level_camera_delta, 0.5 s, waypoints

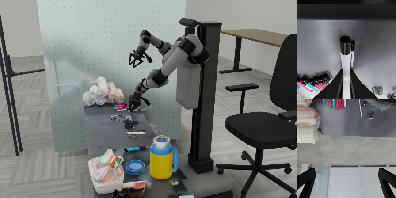R -110 497 2040, -53 83 -20, 33 -2 -94, 89. L -121 812 2002, -39 92 -4, 22 5 -97, 9. Camera 826, 0 34 94, 100 0 0

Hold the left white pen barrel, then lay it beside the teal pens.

L505476490500500500493
